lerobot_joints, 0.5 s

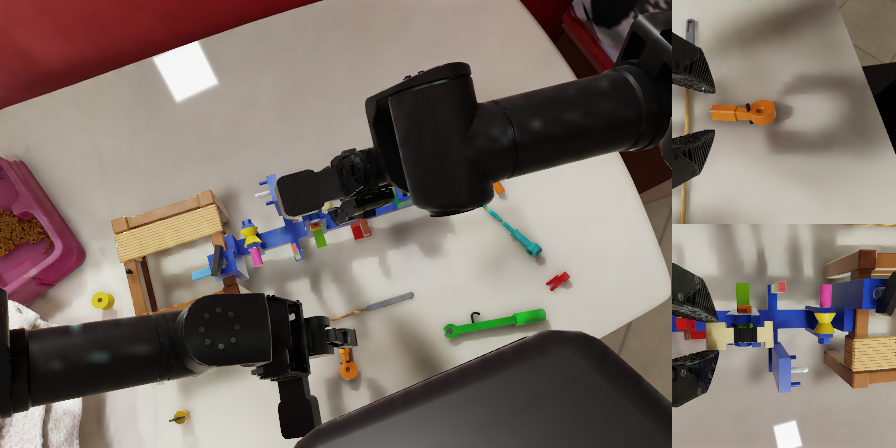R joints -70 -36 86 -122 -45 74 10, 384 -38 194, 20 25 -95, 98 -3 20, 25. L joints -72 38 -126 -115 -42 -5 -40, 175 29 62, -14 -30 -94, 15 94 -32, 36. Camera 168 29 942, 23 -8 -97, -33 -94 0
{"right_j1.pos": -70.2, "right_j2.pos": -36.1, "right_j3.pos": 86.4, "right_j4.pos": -122.5, "right_j5.pos": -45.3, "right_j6.pos": 74.5, "right_j7.pos": 10.3, "right_grip.pos": 27, "left_j1.pos": -71.5, "left_j2.pos": 37.5, "left_j3.pos": -125.9, "left_j4.pos": -115.3, "left_j5.pos": -41.8, "left_j6.pos": -5.0, "left_j7.pos": -40.2, "left_grip.pos": 38}

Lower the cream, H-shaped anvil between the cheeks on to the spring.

{"right_j1.pos": -73.4, "right_j2.pos": -35.7, "right_j3.pos": 90.0, "right_j4.pos": -119.3, "right_j5.pos": -48.1, "right_j6.pos": 70.7, "right_j7.pos": 11.9, "right_grip.pos": 0, "left_j1.pos": -71.5, "left_j2.pos": 37.5, "left_j3.pos": -125.9, "left_j4.pos": -115.3, "left_j5.pos": -41.8, "left_j6.pos": -5.0, "left_j7.pos": -40.2, "left_grip.pos": 39}
